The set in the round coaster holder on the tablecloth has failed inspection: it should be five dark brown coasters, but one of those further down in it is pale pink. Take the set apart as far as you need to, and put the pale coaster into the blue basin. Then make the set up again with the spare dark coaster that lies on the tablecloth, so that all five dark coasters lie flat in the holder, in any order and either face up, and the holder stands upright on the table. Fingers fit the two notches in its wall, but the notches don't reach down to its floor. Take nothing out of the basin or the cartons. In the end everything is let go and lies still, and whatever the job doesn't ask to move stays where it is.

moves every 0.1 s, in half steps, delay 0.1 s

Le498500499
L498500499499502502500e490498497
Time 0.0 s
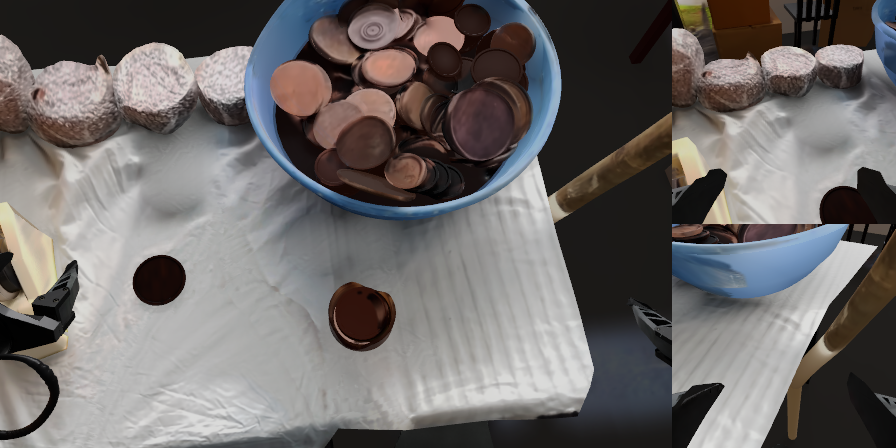C567 R596664307458560568586502551082e578642200 L420658311510555583599499488083e451649192

L496498501498506506500e479494493
L493498502500508508500e469492492
L493498502499510510500e462488488
L491500501498512512500e452482487
L493496502498514514500e443478487
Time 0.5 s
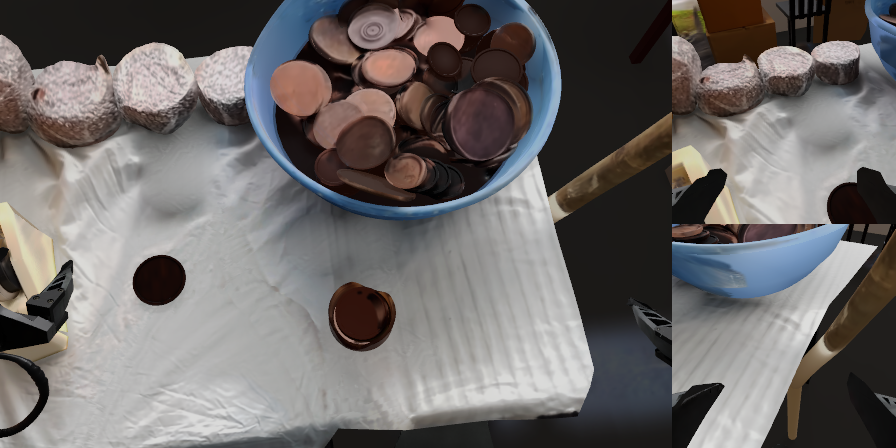C567 R596664307458560568586502551082e578642200 L418657311512556582598505482082e444647191

L493496502495516515500e435472488
L492496504497520518500e428466490
L492496506496522520500e423458491
L496496507494522519500e418450495
L500494508493524521500e415442499
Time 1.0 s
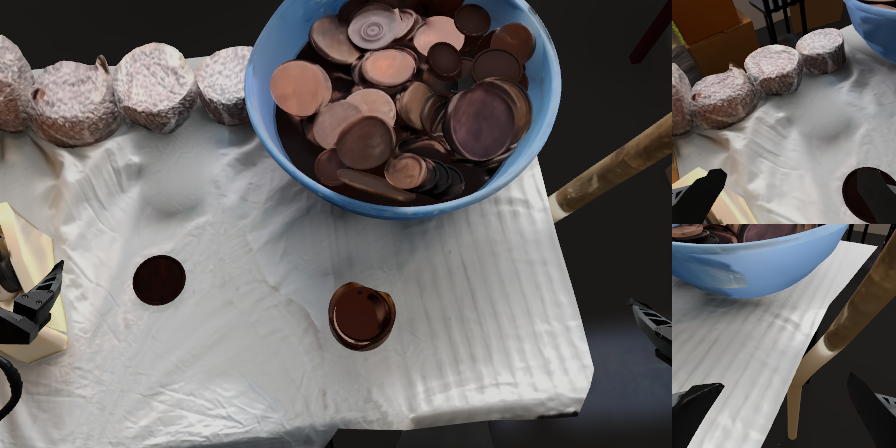C567 R596664307458560568586502551082e578642200 L417655313517560578592519466082e427638189

L503496509493526521500e415436505
L507496511494528519500e415428511
L510496509492530518500e416420520
L513498510490530520500e420412529
L519498514490530520500e424408541
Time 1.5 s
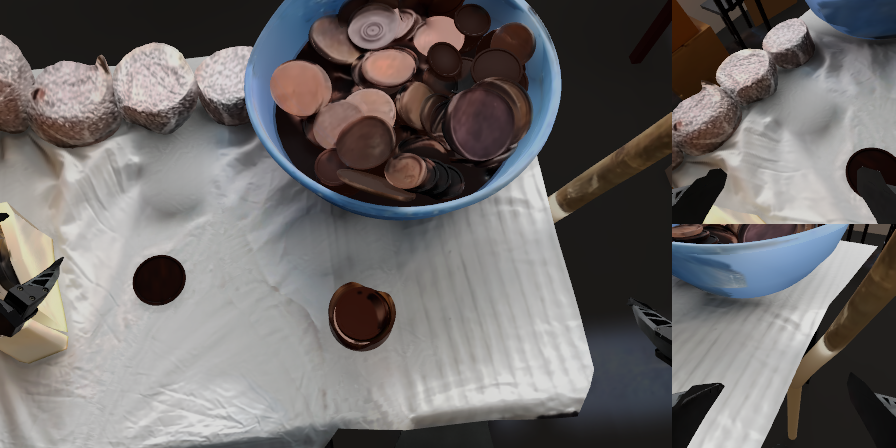C567 R596664307458560568586502551082e578642200 L419653316525567570577530444082e406620192

L527500515490532518500e430402549
L533502515488532517500e440398559
L538506514486532517500e449398570
L543508516489532515500e461398578
L548512513488532513500e473400586
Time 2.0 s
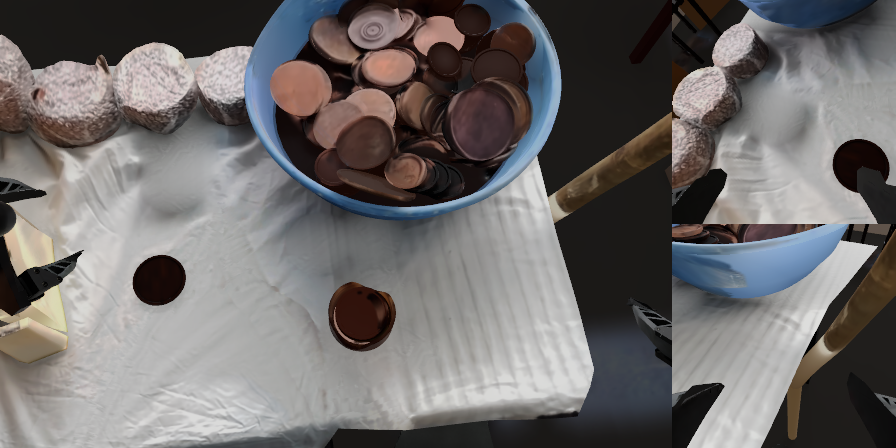C567 R596664307458560568586502551082e578642200 L427652320533576556553534422082e390596207

L555514511486532512500e485402594
L562518511488532513500e498410600
L568520509488530511500e509414605
L569522507486530510500e523420608
L574526504486530510500e534428611
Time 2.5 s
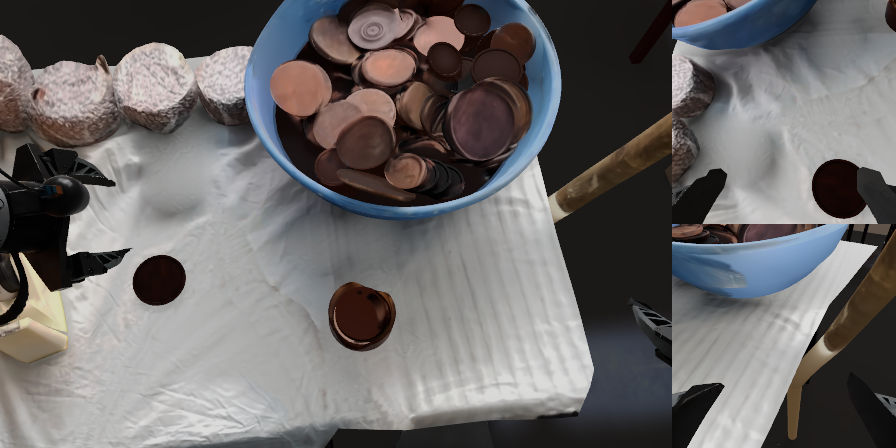C567 R596664307458560568586502551082e578642200 L444655323539584537527528408082e389573231

L580532500487528508500e546438609
L584534493486526506500e555446605
L583538488486526506500e565456602
L584540484487526507500e570464597
L586542481487524507500e576474591
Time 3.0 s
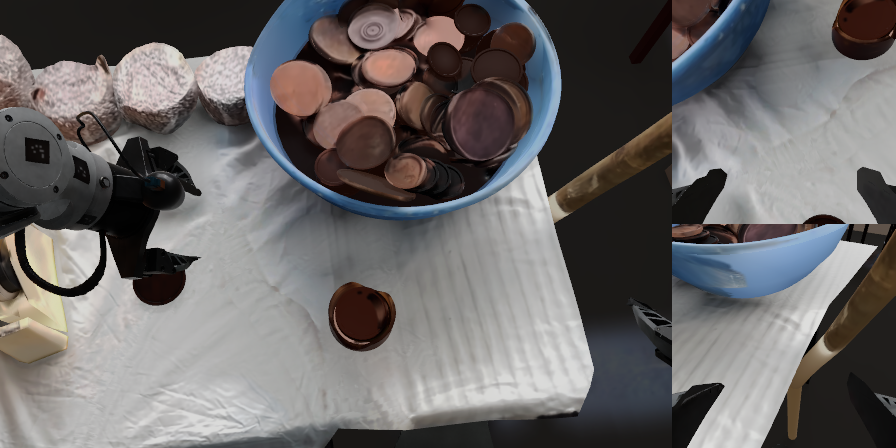C567 R596664307458560568586502551082e578642200 L465662323541589518503518402082e401558257

L585542476488522505500e581482584
L584540472489522503500e582488574
L579542468489520503500e582494565
L577540467491518501500e581498557
L572538464491516501500e579502550
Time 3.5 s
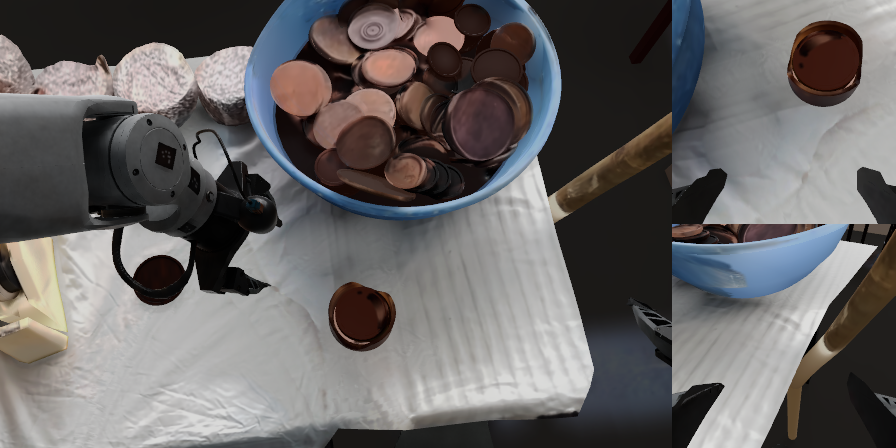C567 R596664307458560568586502551082e578642200 L485671318542591503487509401082e419554275

L566536462491516501500e575506542
L559534464493514502500e569508534
L552530466493512502500e563510528
L547526469494510500500e554510523
L540522473496508501500e545510516
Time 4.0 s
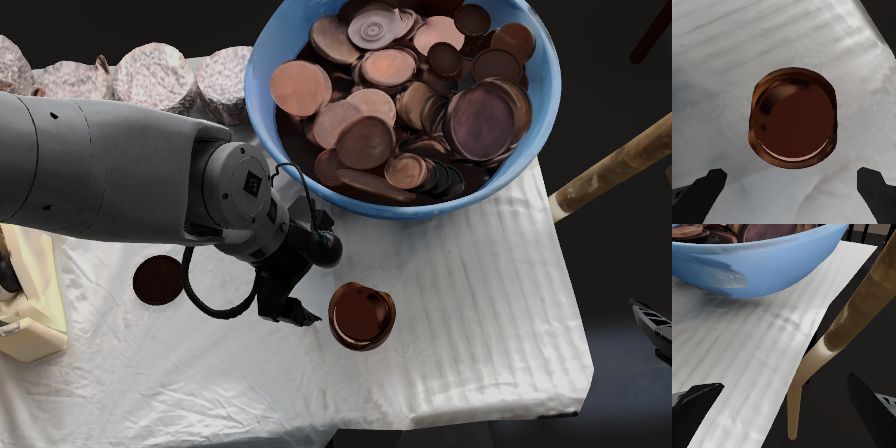C567 R596664307458560568586502551082e578642200 L503679308541591491474502404082e438556285

L531518476497508501500e536508511
L522512484498506499500e527506508
L514508490e515504505
L503504497e508502502
hold
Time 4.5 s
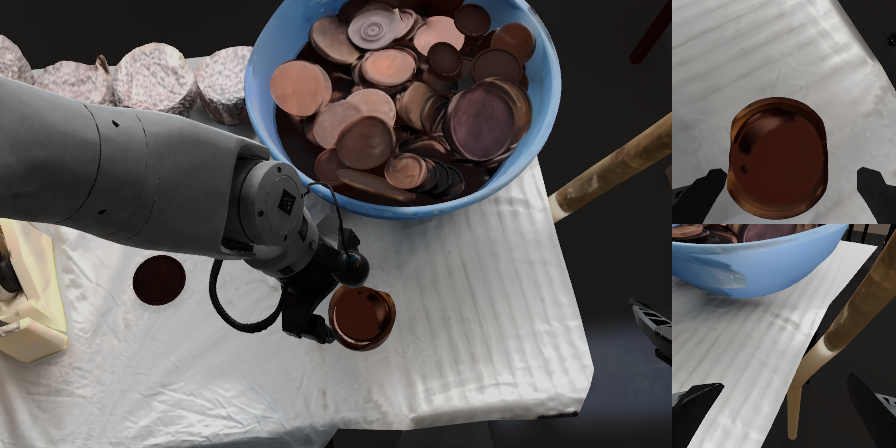C567 R596664307458560568586502551082e578642200 L509682304540591487469500405082e446557288

hold
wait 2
L508512507500502500500
L513524512500504500500
L511520505
L509518497
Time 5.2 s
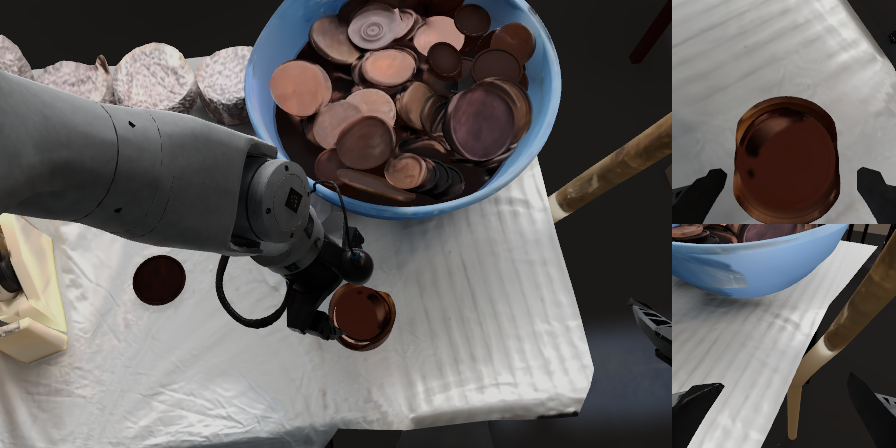C567 R596664307458560568586502551082e578642200 L510685306540591487468500405082e448559289

L509520497
L508520496
L508516496
L505514497e522502503
L505512497e524500503
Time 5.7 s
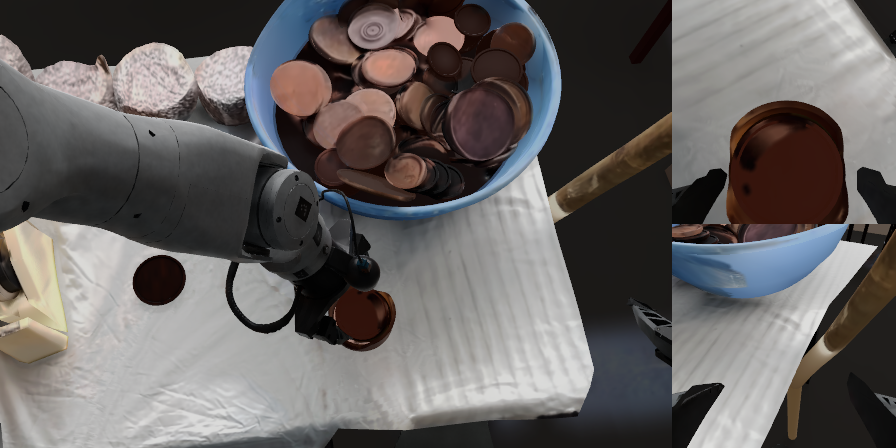C567 R596664307458560568586502551082e578642200 L512689305540591486468500405082e449563290

L503510499
L504508501
L503512499
L503508499
L501504498
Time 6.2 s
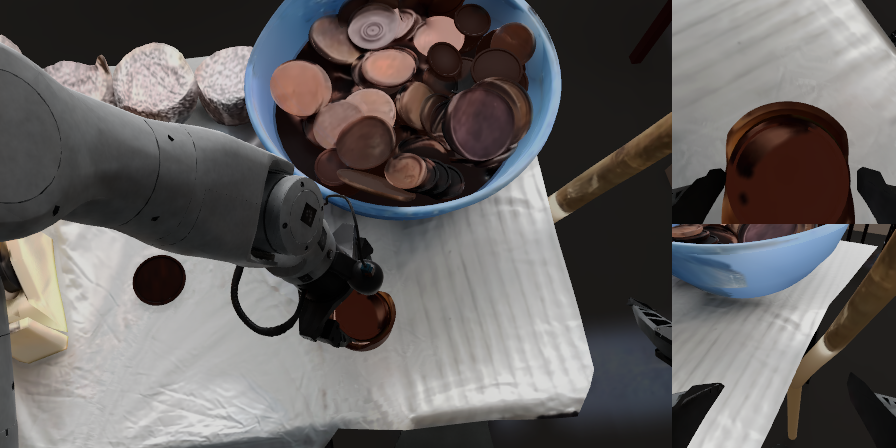C567 R596664307458560568586502551082e578642200 L513691305540591487468500405082e453564291

Le511496499
Le511496499
hold
hold
hold
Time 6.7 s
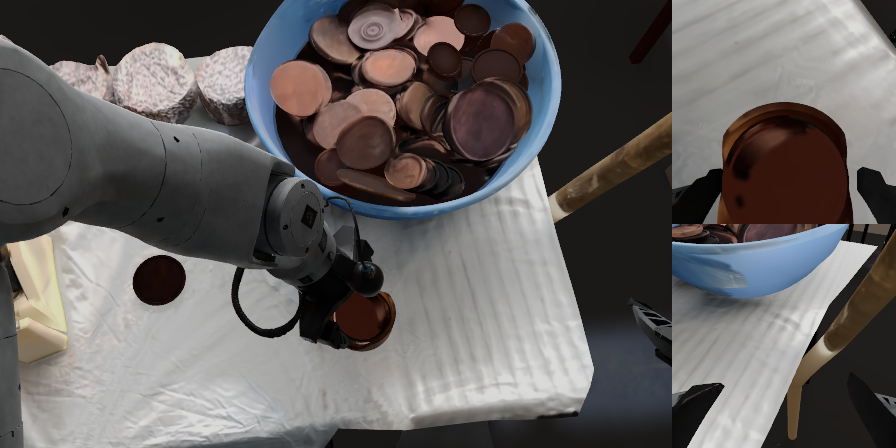C567 R596664307458560568586502551082e578642200 L513692304540591486467500405082e454563291

hold
L500500500500500500473
L500500500500500500473
L502500501500500500485
L502500501500500500486
L501500498500500500486
L501500498500500500486
L498476499
L498452499
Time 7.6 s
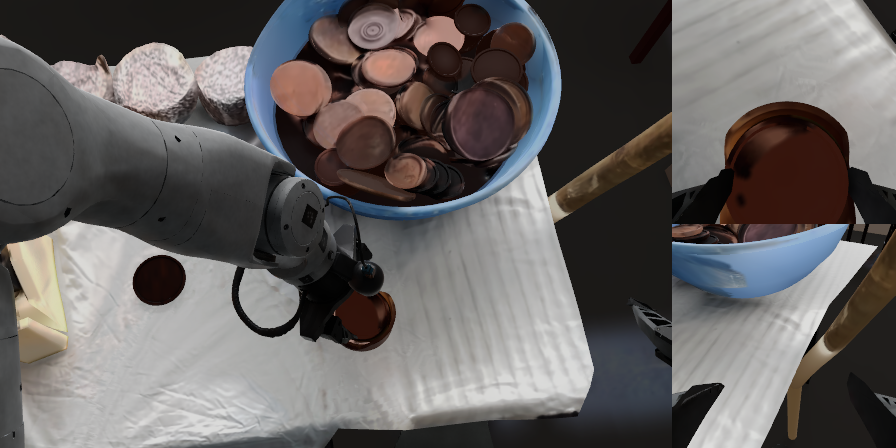C567 R596664307458560568586502551082e578642200 L513691304540591486467500405070e454563291

L491450503
L480460502
L468482501500482500490
L460496500500466500490
L445504493498462499490
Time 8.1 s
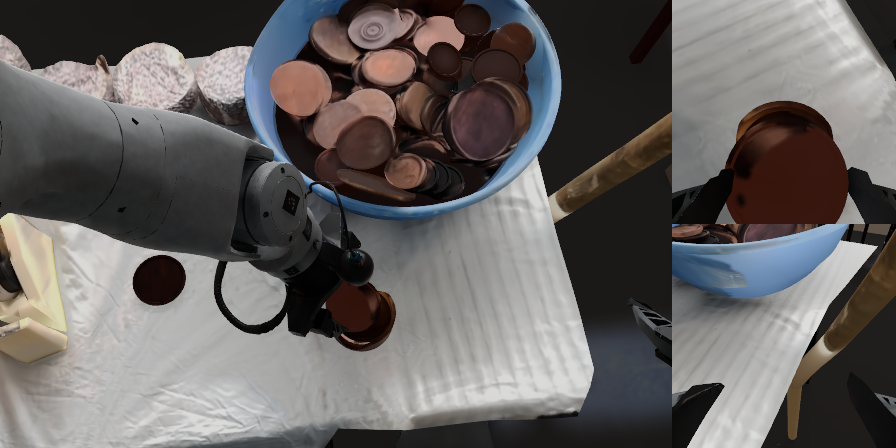C567 R596664307458560568586502551082e578642200 L510683305541591489472501404070e450555288

L439504494500464500490
L435506494499462502490
L437506493498462499490
L437506493498462499490
L437506493498462499490
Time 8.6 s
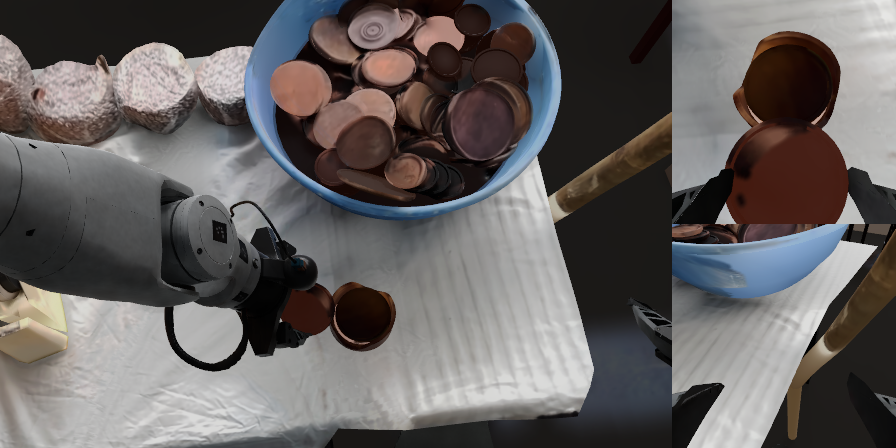C567 R596664307458560568586502551082e578642200 L494684304542591505510500401070e436553283

L437504493500464500490
L437506493500462500490
L439506494498462499490
L439506494498462499490
L439504496500462500490
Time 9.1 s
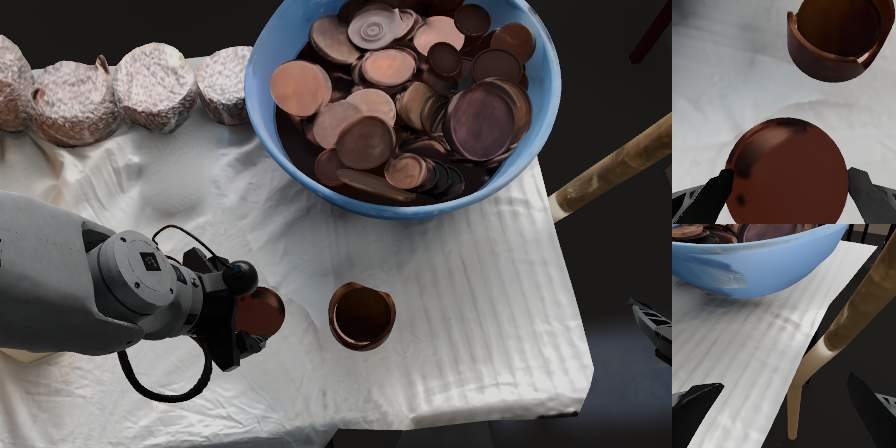C567 R596664307458560568586502551082e578642200 L477686303538591518543500410070e424553277

L440504492500462500490
L442506492500464500490
L447506494501468498490
L464502495501478498490
L470502495498482499490
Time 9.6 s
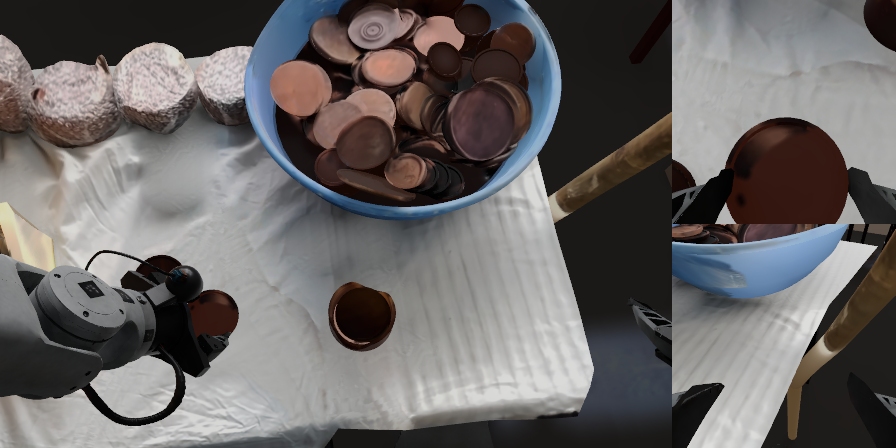C567 R596664307458560568586502551082e578642200 L464687302531590529568501426070e415554271

L473502498498482499490
L475502499500484500490
L480502496500486500490
L485502495500490500490
L489500496501492498490
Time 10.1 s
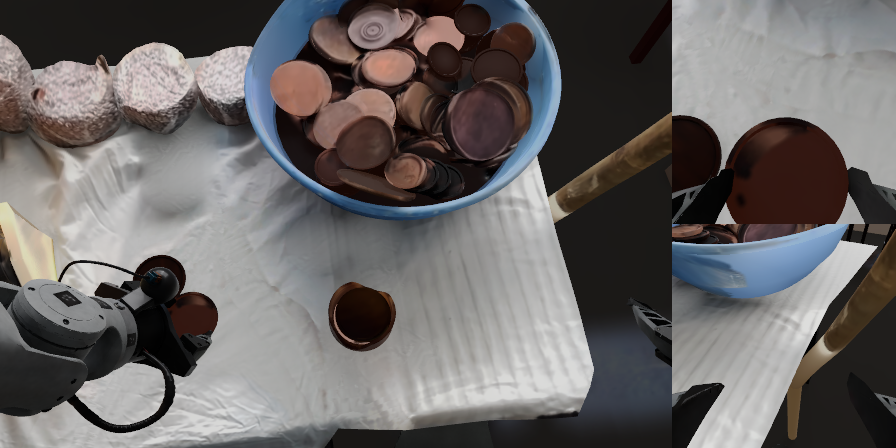C567 R596664307458560568586502551082e578642200 L457688301526591533578500437070e411555268

L490500499501492498490
L490502499500494500490
L490502499500494500490
L490500499500492500490
L492500498
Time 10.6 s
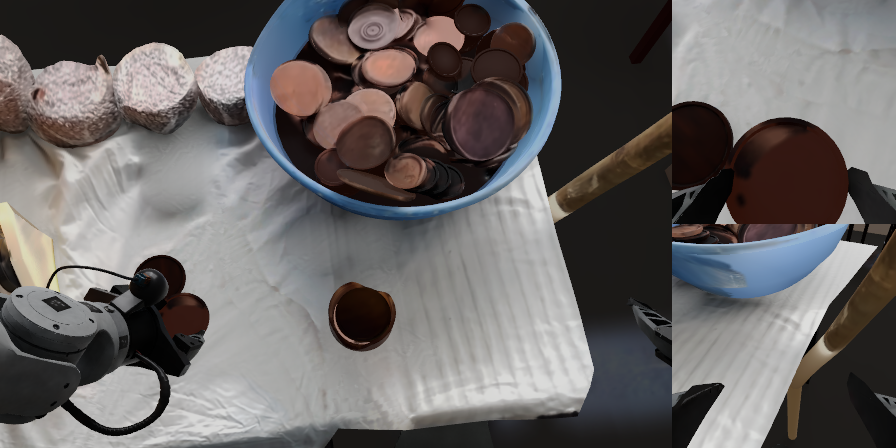C567 R596664307458560568586502551082e578642200 L454688301525590535581500442070e409555266

hold
hold
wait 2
L488504517
L476506537
L463510551
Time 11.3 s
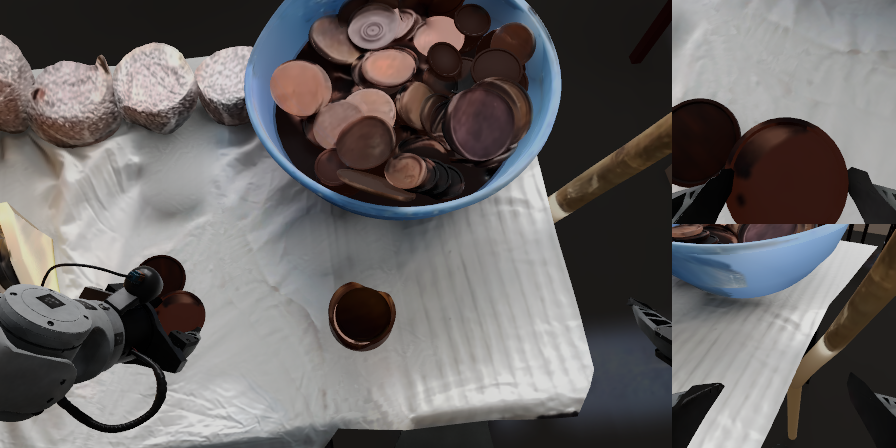C567 R596664307458560568586502551082e578642200 L452689303524590535583500444070e409556266

L464512554
L477508535
L481508528
L480512529
L480512531
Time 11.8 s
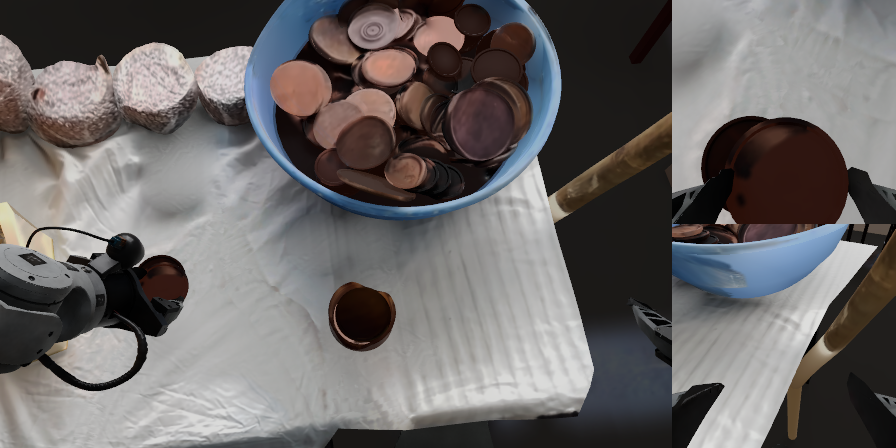C567 R596664307458560568586502551082e578642200 L445691314524590536583500444070e409558267

L485510522
L492506512
L496512505
L499516502
L499516502
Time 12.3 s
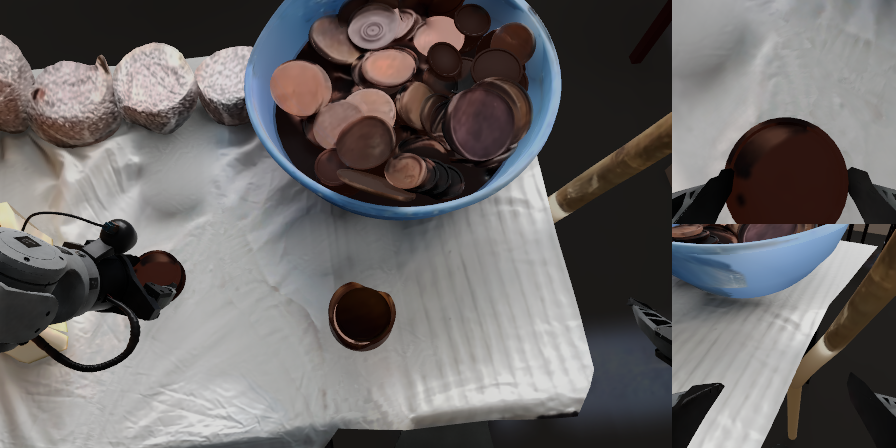C567 R596664307458560568586502551082e578642200 L442693318524590536583500444070e409560269

L501514503
L501512503
L499512502
L499510504
L501510503
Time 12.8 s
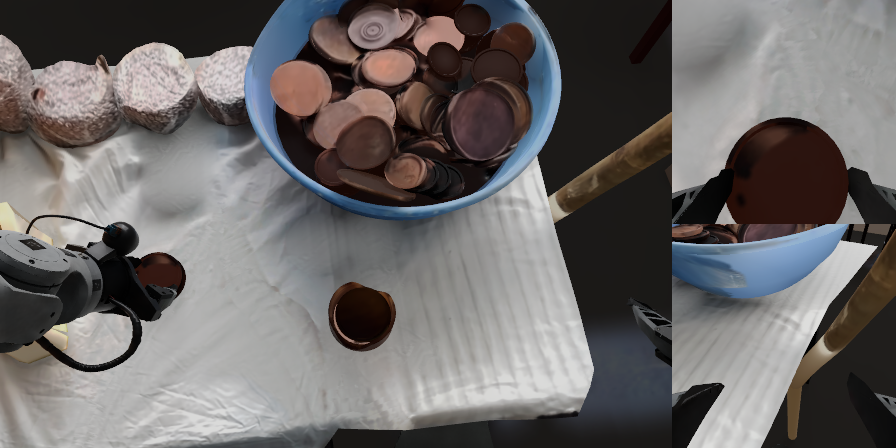C567 R596664307458560568586502551082e578642200 L441696318524590536583500444070e410563270

L503506503
hold
hold
hold
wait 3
L500500500500500500514
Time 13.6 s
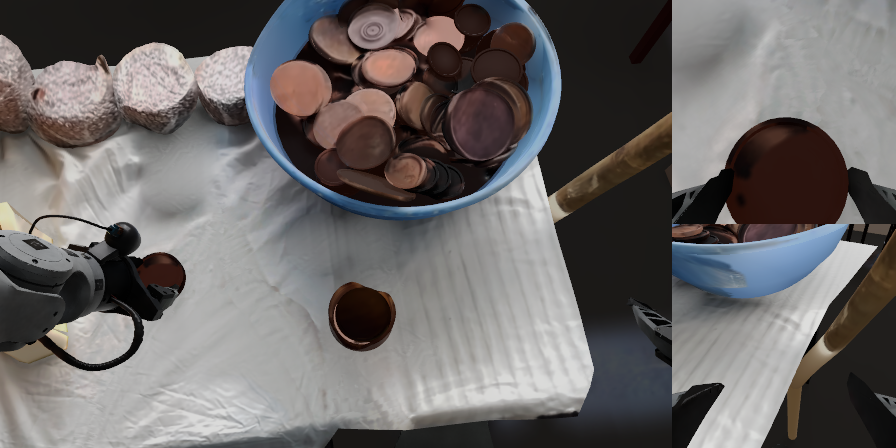C567 R596664307458560568586502551082e578642200 L441697319524590535583500444070e410564271

L500500500500500500512
L500500500500500500509
hold
hold
hold
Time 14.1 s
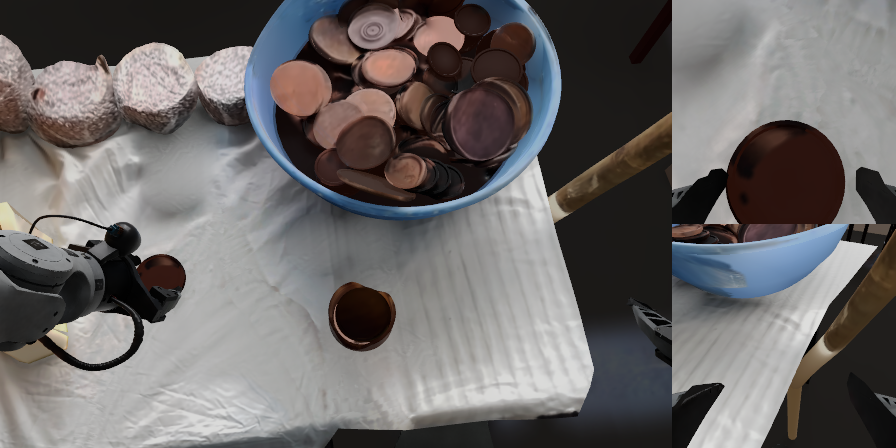C567 R596664307458560568586502551082e578642200 L441697319524590535583500444081e410563271

hold
L502480492
L506460487
L531446489
L555440492
L572454491500514500500
L571468493500528500500
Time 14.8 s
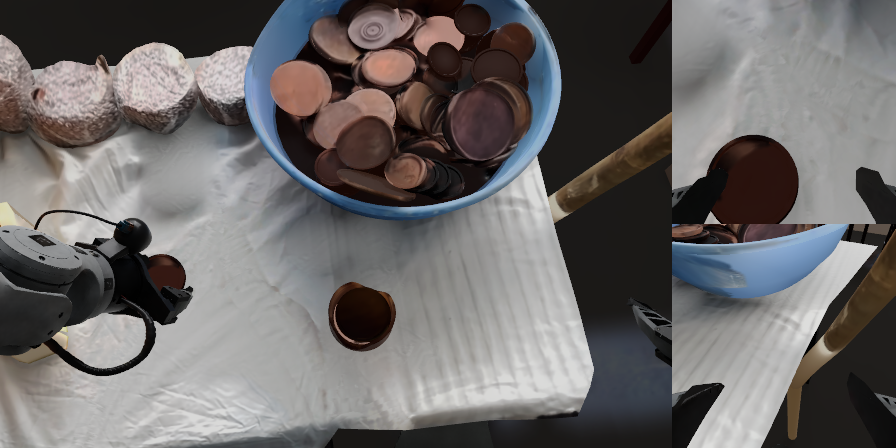C567 R596664307458560568586502551082e578642200 L447688316523591535583500444081e410556268

L564486491500534500500
L557494491500538500500
L557500491500538500500
L557500493502536501500
L560502489500538500500
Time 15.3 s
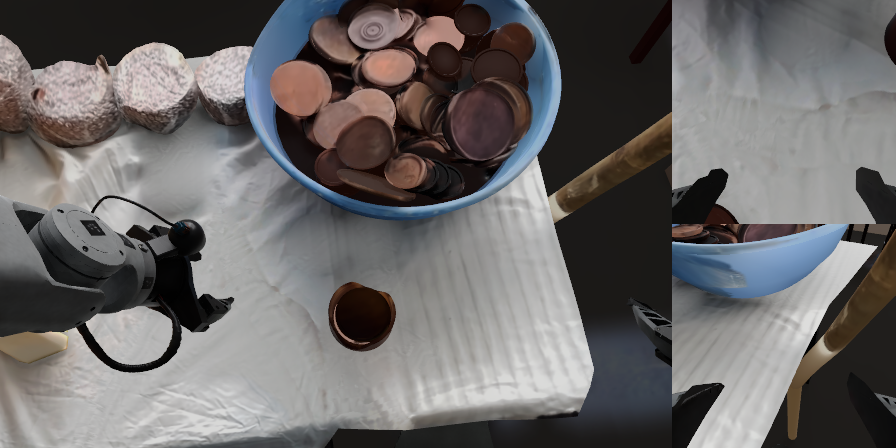C567 R596664307458560568586502551082e578642200 L464684314533591526563500422081e418552273

L560502489500538500500
L559500491500538500500
L560500489500538500500
L559500493502536501500
L559502491500538500500
